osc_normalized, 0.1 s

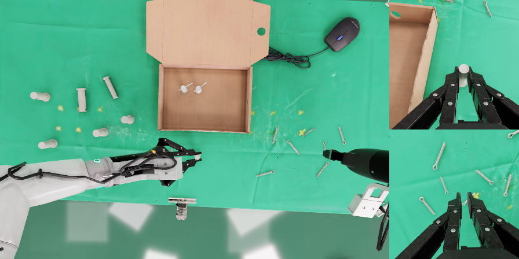R 366 -325 89, 0 16 -99, 15 98 15, 10. L 351 5 54, 6 -75 -66, -100 -8 0, 13. Camera 455 -1 871, -4 1 -100, 1 -100 -1

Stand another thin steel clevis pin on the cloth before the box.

[-0.006, -0.034, -0.086, -0.070, -0.016, 0.107, 0.81, -0.002, 0.005, -0.020, -0.002, -0.004, 0.000, 1.00]
